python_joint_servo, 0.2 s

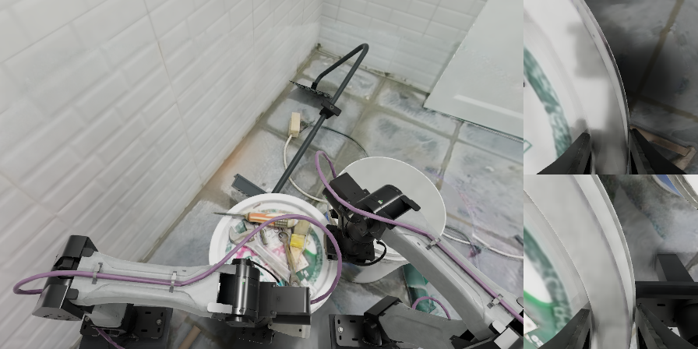R joints 34 67 61 -82 -7 38, 135 -194 369, -3 12 -99, -6 -99 -12, 28. L joints -91 97 85 -68 -3 8, 3 -34 366, 5 -18 -98, -99 15 -8, 23. Camera -108 -19 1077, 55 1 -84, 4 -100 2
right.servo_j([0.600, 1.167, 1.067, -1.424, -0.116, 0.663])
right.gripper.move(0.028)
left.servo_j([-1.589, 1.687, 1.484, -1.193, -0.055, 0.139])
left.gripper.move(0.023)

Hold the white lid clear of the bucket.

right.servo_j([0.598, 1.194, 1.035, -1.487, -0.013, 0.666])
right.gripper.move(0.050)
left.servo_j([-1.592, 1.689, 1.494, -1.209, -0.084, 0.142])
left.gripper.move(0.000)
